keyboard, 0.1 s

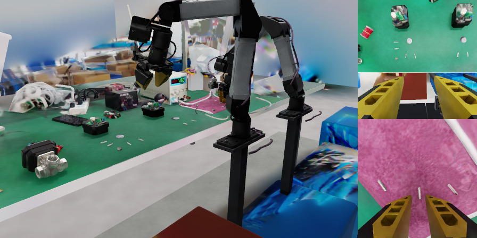R 231 389 1537, -28 96 -9, -24 2 97, 25. L -94 198 1000, -25 93 26, 67 -2 74, 57. Camera 407, 0 30 95, 100 0 0

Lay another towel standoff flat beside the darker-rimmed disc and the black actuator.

R> x1 L> x1
